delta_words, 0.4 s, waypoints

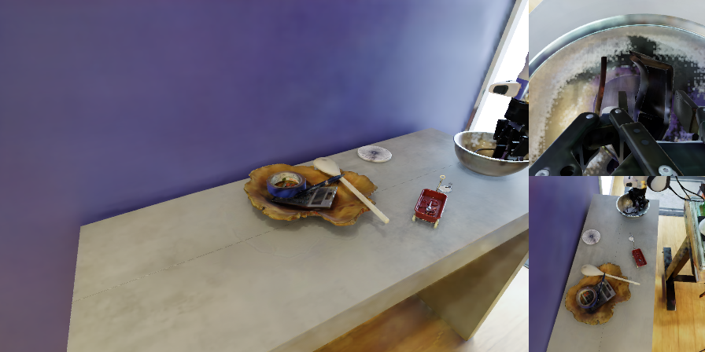R 654 392 684, 0 100 0, -21 0 -98, 47. Camera 436, -1 54 84, 100 2 0

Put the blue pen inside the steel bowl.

R left 19 up 66 near 6 ccw 1 close 1
